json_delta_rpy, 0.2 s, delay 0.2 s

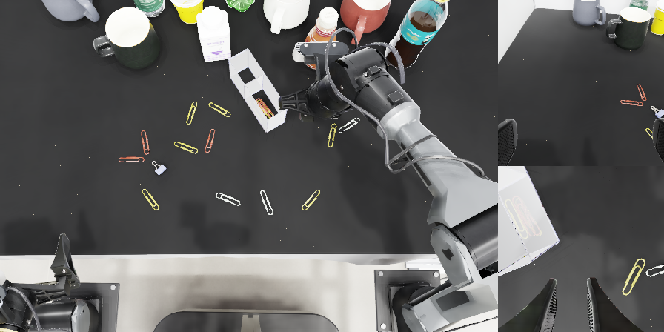R 346 -123 97, 13 17 -98, 8 -98 -16, 20. L 108 314 202, 86 6 -51, 9 -100 3, 99. Camera 54 -5 893, 24 -1 -97, -3 -100 0

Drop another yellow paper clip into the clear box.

{"right": {"position": {"x": -5.3, "y": -11.0, "z": -9.5}, "rotation": {"roll": -0.4, "pitch": 0.8, "yaw": -3.9}}}
